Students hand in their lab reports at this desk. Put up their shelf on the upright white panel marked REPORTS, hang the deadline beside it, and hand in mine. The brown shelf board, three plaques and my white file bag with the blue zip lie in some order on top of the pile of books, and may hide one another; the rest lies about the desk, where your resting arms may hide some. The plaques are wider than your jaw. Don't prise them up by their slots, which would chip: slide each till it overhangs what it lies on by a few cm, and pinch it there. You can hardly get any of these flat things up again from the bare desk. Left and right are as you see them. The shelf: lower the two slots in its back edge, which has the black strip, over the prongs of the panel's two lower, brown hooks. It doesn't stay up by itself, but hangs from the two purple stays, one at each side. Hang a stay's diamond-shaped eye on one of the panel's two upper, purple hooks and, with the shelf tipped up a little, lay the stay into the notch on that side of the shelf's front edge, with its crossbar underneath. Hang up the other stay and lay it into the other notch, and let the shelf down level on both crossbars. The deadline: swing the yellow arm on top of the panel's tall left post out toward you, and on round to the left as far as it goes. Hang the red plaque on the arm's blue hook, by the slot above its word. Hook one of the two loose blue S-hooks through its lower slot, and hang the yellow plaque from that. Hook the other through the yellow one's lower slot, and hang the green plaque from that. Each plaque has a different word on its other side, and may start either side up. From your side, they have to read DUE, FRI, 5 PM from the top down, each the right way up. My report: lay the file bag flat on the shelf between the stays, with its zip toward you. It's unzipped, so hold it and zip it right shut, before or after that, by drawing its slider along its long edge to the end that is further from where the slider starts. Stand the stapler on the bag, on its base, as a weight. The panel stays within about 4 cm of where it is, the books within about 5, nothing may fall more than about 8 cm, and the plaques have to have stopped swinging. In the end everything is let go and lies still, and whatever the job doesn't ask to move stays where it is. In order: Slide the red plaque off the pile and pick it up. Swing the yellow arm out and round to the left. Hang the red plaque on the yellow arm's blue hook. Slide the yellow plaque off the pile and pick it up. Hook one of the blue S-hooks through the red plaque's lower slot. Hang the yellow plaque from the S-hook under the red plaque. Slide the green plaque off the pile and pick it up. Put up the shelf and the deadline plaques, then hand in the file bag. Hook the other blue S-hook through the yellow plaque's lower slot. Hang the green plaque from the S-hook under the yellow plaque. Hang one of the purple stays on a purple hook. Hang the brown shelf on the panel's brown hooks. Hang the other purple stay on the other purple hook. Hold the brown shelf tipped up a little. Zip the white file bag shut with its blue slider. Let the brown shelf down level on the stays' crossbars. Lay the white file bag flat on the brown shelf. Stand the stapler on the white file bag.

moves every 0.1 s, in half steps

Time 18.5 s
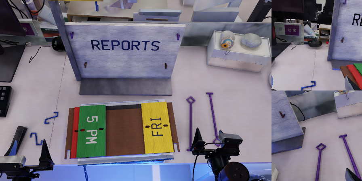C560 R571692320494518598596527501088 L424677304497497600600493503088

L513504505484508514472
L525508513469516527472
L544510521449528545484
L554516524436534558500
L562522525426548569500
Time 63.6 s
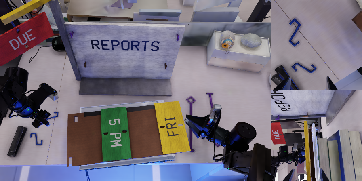C560 R553694332416508553505600494028 L424694330507600506579498439043

L509592549466516535500
L500574560477512524500
L499564566482510516500
L498546560489506509500
L497534550491504505500
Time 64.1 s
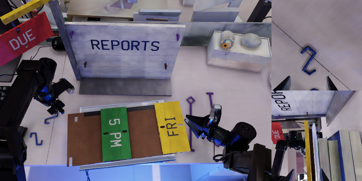C560 R553694331416508553506600494028 L425710347493600495574502433043

L497516524494502501500
L500508500494502501500
L499504488494502501500
L499504490494502501500
L501504492
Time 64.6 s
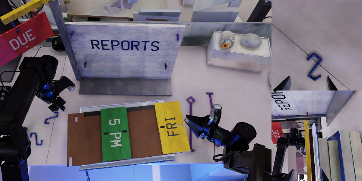C560 R553694332416508553506600494028 L425711349492599493574502433043

L501504490
L501504492
L501504494
L500502496
hold
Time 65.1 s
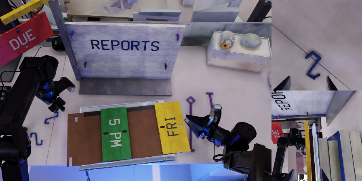C560 R553694332416508553506600494028 L425712348492599492574501432043

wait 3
R485502510 L496530498
R470502521500502500500 L494562495
R463502528 L496560500
R467502529500508502500 L497540508506498499500
R482502520500506502500 L495528508
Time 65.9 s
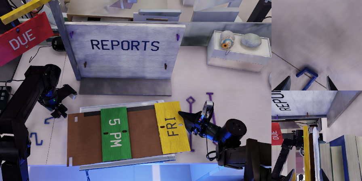C560 R546695335416507553506600495028 L425723346491599490573499432043

R495500512 L496526504
R501500506498504500471 L498514504
R502502504498504500471 L500510504
R502502502498502500485 L500510504
R502506502496502502495 L500510504
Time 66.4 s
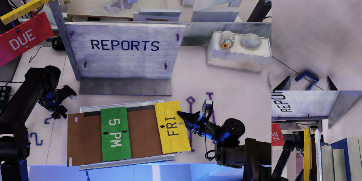C560 R545694336416507554506600496005 L424724346492599491574500432043

R502506502496502502495 L500510504
R502504502496502502495 L500510504
R502504500 L500510504502500500475
R502504500 L498510504502500500475
R502504500 L500510504502500500485
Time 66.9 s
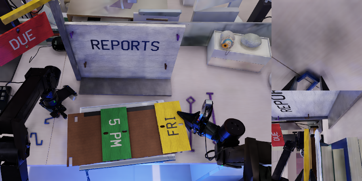C560 R545694336416507554505600496005 L425724346492599491573500432027

L495506506502498500491
L498506504500500500492
L498508504500500500492
L498508504
L498508504
R500480500500500502495 L498506504
R500458500502500504495 L498506504
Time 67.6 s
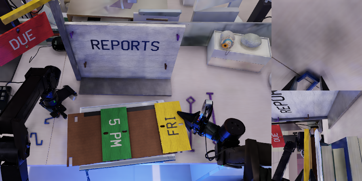C560 R545693336417507555504600493005 L425724346492599491573500432027

R498438500506500505495 L498484504
R498424500512498505496 L498462502
R498420500513498505496 L498448500
R498420498513496505496 L500438496
R498444498510496503496 L501454494
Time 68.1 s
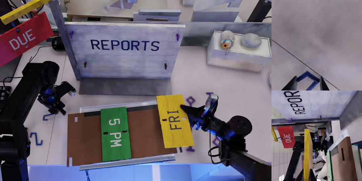C560 R546680337417502556500600495005 L424718348492599492573500432027

R496468498508496501496 L501472494
R496484496506496501496 L500484496
R496482496510496499496 L500484498
R496480496510496499496 L500484498
R496480496510496497496 L500484498
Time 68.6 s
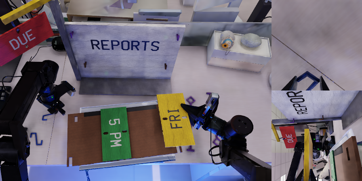C560 R546678337417502556499600495005 L424717347492599491573500432027

R496484498508496499496 L500486500
R498490500506498499496 L500492500
hold
hold
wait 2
L500486504517514494490
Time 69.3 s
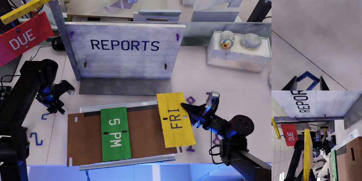C560 R545677336417500555499600498005 L424715346492599492573500431028

L499470508534528487490
L500444522558548480490
L500434536575564474490
L502424540586578483490
L502418542597584492490
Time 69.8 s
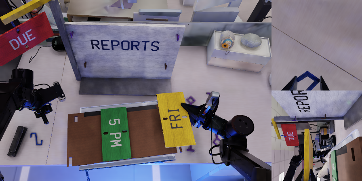C560 R545677336417500555500600498005 L423702347513592538542529414027

L506414543602586509490
L506412543606584521490
L506410539607578535490
L504410535608574544490
L505408531609566554490
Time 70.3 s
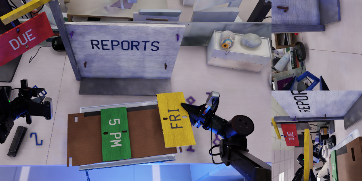C560 R545677336417500555500600498005 L422686353537549579485587453027

L503410524610560560490
L506410521609554568490
L504412519609548572490
L504420515604540577490
L503424510604536579490
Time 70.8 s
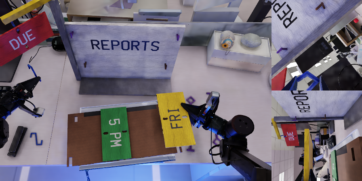C560 R545677336417500555500600498005 L422669358556506583439570537027

L503428508599528575490
L502436504591524570490
L504452502572516556490
L502464502558512544490
L509472509537508528490
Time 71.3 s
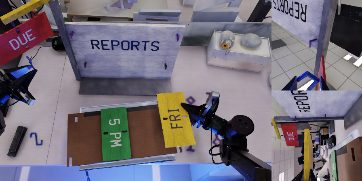C560 R545677336417500555500600498005 L422657360570489570430509571027

L514474516522504518490
L520476520511502509490
L522482522
L512488517
L503494510
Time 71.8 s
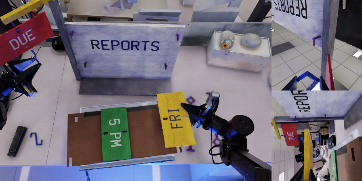C560 R545677336417500555500600498005 L426653363573489568432501573027

L497498506
L498496504
L498496504
L498498502
hold
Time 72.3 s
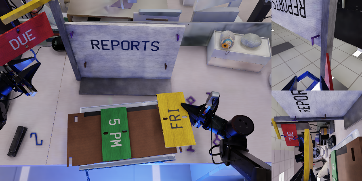C560 R545677336417500555500600498005 L426652364572488568431500573027

hold
hold
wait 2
L491500507
L482500514502502498490
L480502514
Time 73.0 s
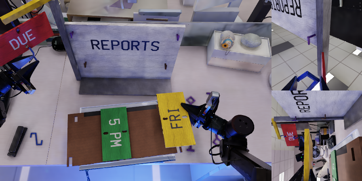C560 R545677336417500555500600498005 L424653366572487568431499572027

L485502510
L489502509
L489506509
L491512509
L491512509
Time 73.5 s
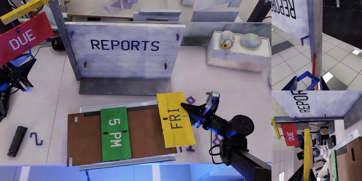C560 R545677336417500555500600498005 L421654369572486568431499572027

L496508504
hold
hold
hold
hold
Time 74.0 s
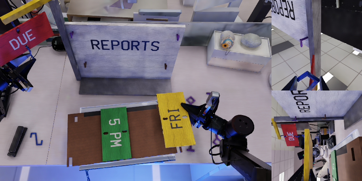C560 R545677336417500555500600498005 L420655369572486568431499573027

hold
hold
hold
R479476506504510502496 L500500500500500500524
R457452511507522507496 L500500500500500500524
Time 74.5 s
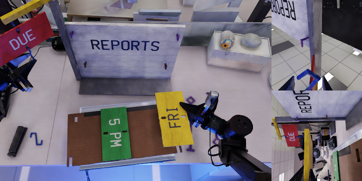C560 R542674337418499557499600501005 L420655369573487568432499573041

R432428519509536511496 L500500500500500500516
R421422528506548517496
R409426539504556521496 L482498482
R407434546504560523496 L461496466498498502500
R405458546499562526496 L449486452498496504500
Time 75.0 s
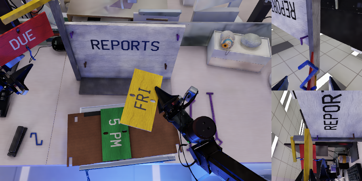C560 R518657343444486582487599508005 L415655365572488569431500572049

R403472546499562528496 L453474449500496504500
R407492542497560530496 L469474454492498497481
R413502539495556532496 L480480462485498490481
R433514529493546529496 L501492470471504475488
R450516521493536525496 L515502473460506464500
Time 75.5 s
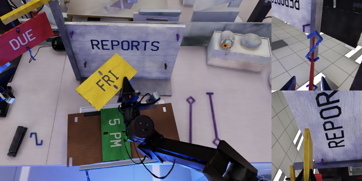C560 R495659352484484597473596512005 L409650356570490571430513571031

R477506512498520516496 L531508469441510446500
R494500503501508508496 L540506462427514430500
R502494500 L546504463414514418500
R502494500 L548506467405514411500
L547504471399512409500
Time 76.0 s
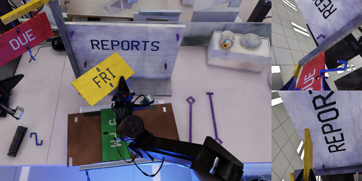C560 R494660353492484598469594513005 L420651347572493569464581547030

L545506477397512407500
L546506481395510408500
L546506481393510408500
L546506483393508410500
L546508483391506412500
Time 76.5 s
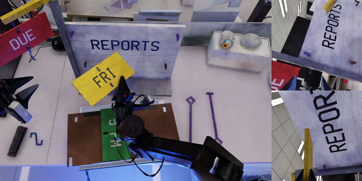C560 R494659353492483598469594513005 L431650342574497567529592472030

L548508485390504414500
L548508485388504414500
L548508487388502416500
L548504487388500416500
L547500489388498420500
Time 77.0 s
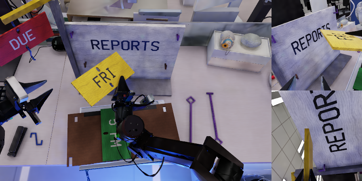C560 R494659353491483598469594513005 L442650338576505565564510424030

L547500489388496420500
L548500487386494421500
L548500487385492423500
L543498489397492433500
L539500490406492440500
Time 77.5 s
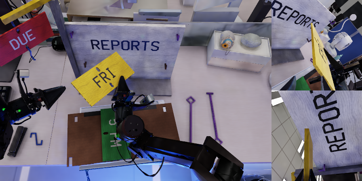C560 R494659353491483598469594513005 L453650336579515560547422458030

L531500491428492454500
L523500492445494466500
L513498495470496483500
L506498499487500493500
hold
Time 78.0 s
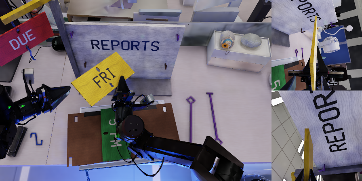C560 R494659353491483598469594513005 L457650335579518558532406487030

hold
hold
hold
L521502512
L539506528
L546506537
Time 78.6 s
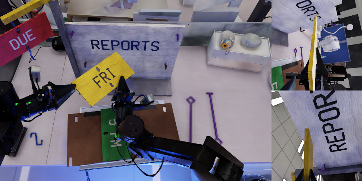C560 R494659353491483598469594513005 L462651338580519556531406488030

L540502540
L524498525
L507496513
L498496504504498498470
L498496504504498498470
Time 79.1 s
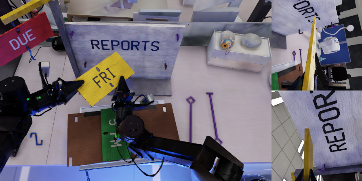C560 R494659353491483598469594513005 L466651341580518557531406487011

L498498502502498500483
hold
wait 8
R500502500500500500526
R500502500500500500526
R500502500498500500519
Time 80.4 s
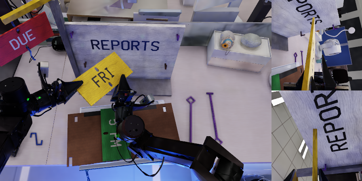C560 R494659353491483598468594514028 L465652342579519559532406488005

L504494496
R501510472496498498500 L473500491519504512496
R506512442 L441506488535504528496
R505512438495496493530 L401514485553502546496
R505510452495496487530 L385520482564504557496
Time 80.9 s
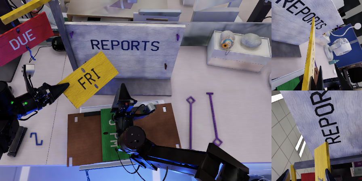C560 R494661344488486598470595510048 L451653341575520563549419468005

R503514476491494469519 L378522489566506563496
R497522492487492452500 L382520495565506565496
R490532499482486426500 L402514510556508558496
R484544500476480407500 L419510522549508551496
R482552500467470390500 L434504531543508547496
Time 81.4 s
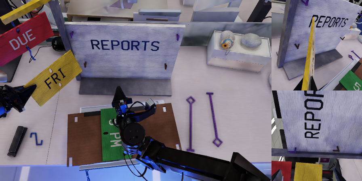C560 R492666342475507597517599497059 L426657343566522571574467441005

R484558498460464383500 L440502538540506542496
R487566495454456382500 L448500539534506538496
R491572491448452382500 L452500537531506533496
R493576489440448387500 L474498521520506520496
R499578486433446392500 L493498505509504507496
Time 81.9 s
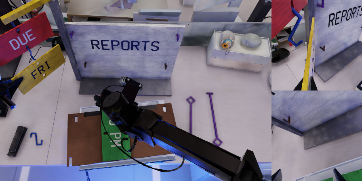C560 R486676343474564572587548489059 L414658351562522575577499437005

R504572480431448408500 L506494499504504500496
R509566477432450420500 L506494499
R514550477444462440500 L506496499
R518540478455470455500 L506496499
R518520482475484473500 L504496498
